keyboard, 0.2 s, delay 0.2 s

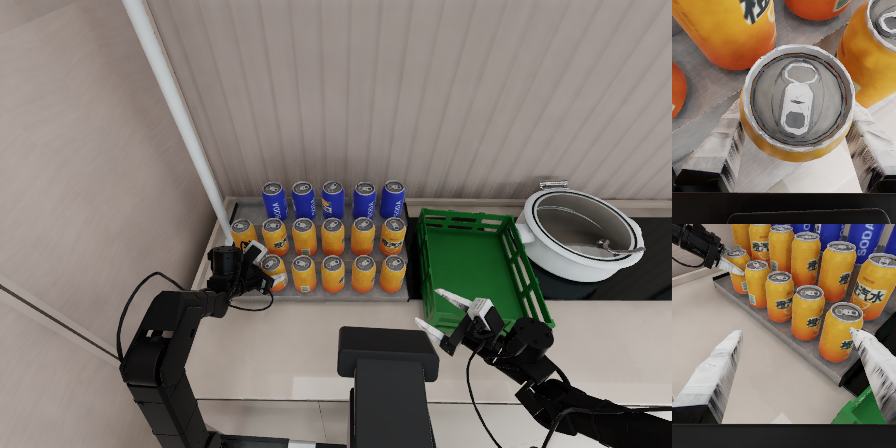R 199 601 297, -71 11 69, 70 0 72, 85. L -183 724 475, 48 55 69, 82 1 -58, 66. Camera 843, 0 75 67, 100 1 0

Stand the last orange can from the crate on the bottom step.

L> a3 r4 s3 i1 z16
